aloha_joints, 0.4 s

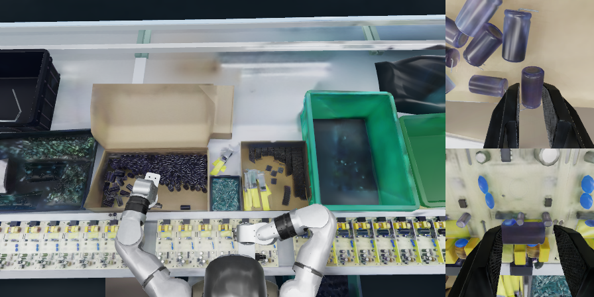R joints -100 -44 100 -41 -9 18 66, 174 -43 65, 9 -1 -100, 1 100 0, 41. L joints -81 61 -81 37 -93 77 11, 294 295 24, 4 25 -97, -15 -96 -25, 17. Camera 78 21 1006, 39 0 -92, -1 -100 -1
[-1.419, 1.059, -1.405, 0.645, -1.616, 1.342, 0.191, 0.21, -1.748, -0.777, 1.747, -0.717, -0.163, 0.323, 1.155, 0.50]

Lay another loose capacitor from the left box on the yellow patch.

[-1.531, 1.147, -1.340, 0.567, -1.721, 1.477, 0.247, 0.14, -1.862, -0.889, 1.624, -0.798, -0.031, 0.230, 1.221, 0.50]
